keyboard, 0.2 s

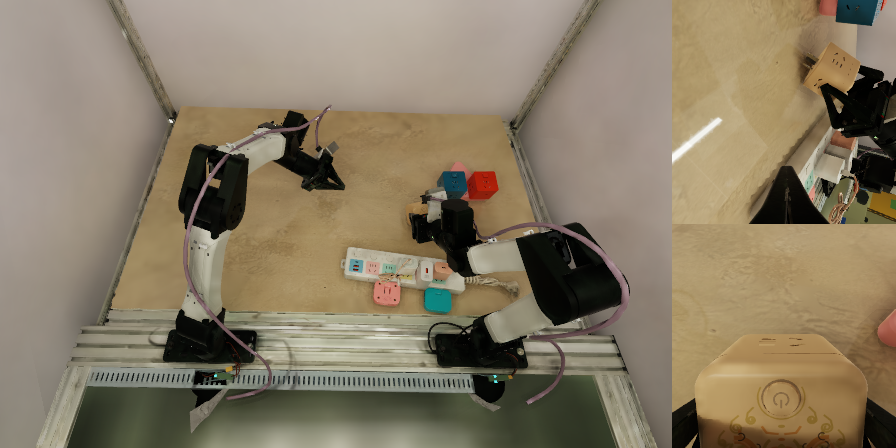R 250 791 497, -20 56 80, 97 -1 25, 58. L 30 740 552, 83 54 -15, 51 -84 -17, 0. Camera 838, 2 86 51, 100 -2 0

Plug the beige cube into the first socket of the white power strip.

R> r21 s1 x40
